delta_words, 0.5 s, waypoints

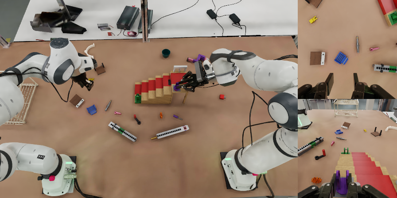R 172 1000 588, -85 53 1, -2 -4 100, 23. L -355 919 530, 0 100 0, 90 0 -43, 41. Camera 1206, -1 90 44, 100 1 0

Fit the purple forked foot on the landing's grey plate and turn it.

R right 2 near 1 tipaway 0 open 17 L right 27 down 3 near 24 cw 7 tipleft 1 open 12
